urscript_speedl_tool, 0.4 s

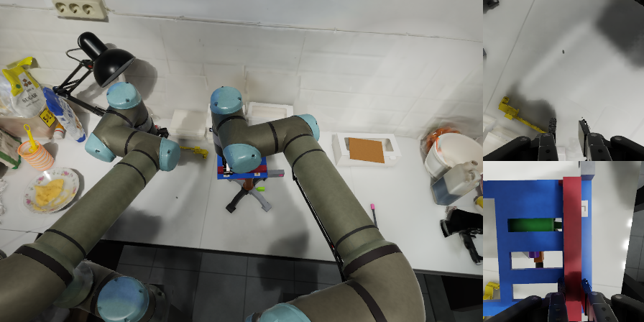R -29 772 490, -1 100 4, 4 4 -100, 19. L -291 805 590, -2 98 19, -92 6 -40, 27. Camera 1053, 1 83 56, 100 -2 0

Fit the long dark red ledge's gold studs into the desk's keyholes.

speedl(in_tool([0.000, 0.010, 0.001, 0.00, 0.00, 0.00]), a=5) # right
rq_move(255) # right
speedl(in_tool([0.000, 0.000, 0.000, 0.00, 0.00, 0.00]), a=5) # left
rq_move(175) # left
